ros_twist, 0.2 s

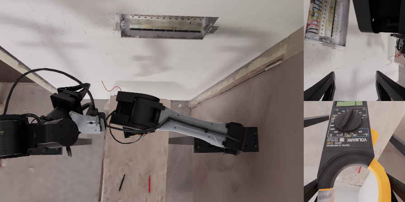R 48 -35 -323, -12 5 -99, 19 -98 -7, 78. L 116 109 161, 62 -51 -59, -72 -10 -68, 59. Camera -2 3 918, 14 -8 -99, -1 -100 8

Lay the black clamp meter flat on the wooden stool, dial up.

right_twist: {linear: {x: -0.026, y: -0.014, z: -0.106}, angular: {x: -0.03, y: -0.11, z: -0.13}}
right_gripper: {position: 0.038}
left_twist: {linear: {x: 0.000, y: 0.000, z: 0.000}, angular: {x: 0.00, y: 0.00, z: 0.00}}
left_gripper: {position: 0.059}
